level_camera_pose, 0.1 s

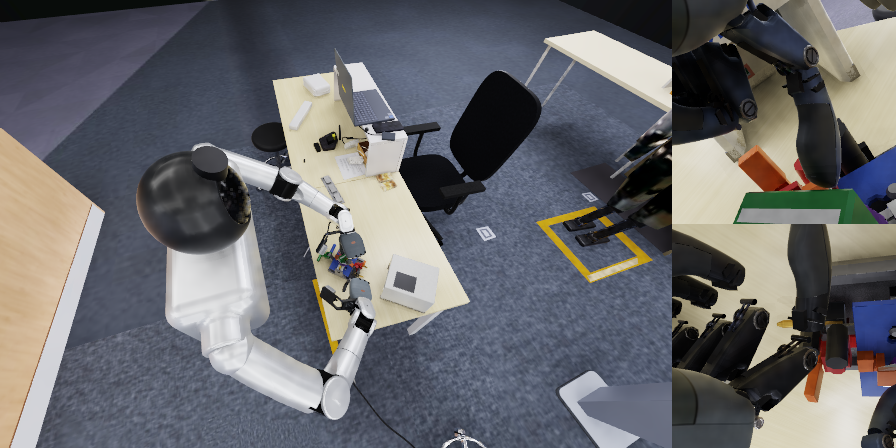R 34 1010 334, -34 94 2, 6 0 100, 38, tips 22 90 51, 6 152 133, -22 87 78, -43 102 82, -63 120 75. L 41 1000 499, 0 100 -2, -39 2 92, 35, tips 20 -59 61, 15 -140 138, -18 -101 59, -38 -117 63, -56 -130 67. Camera 1081, 0 83 56, 100 0 0
R509753334466594502506500600038t500500500i500500500m500500500r500500500l500500500 L510750375500600498461502592035t500500500i500500500m500500500r500500500l500500500

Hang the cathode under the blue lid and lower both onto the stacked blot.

R509752334466594502506500600040 L510750375500600498461502592044
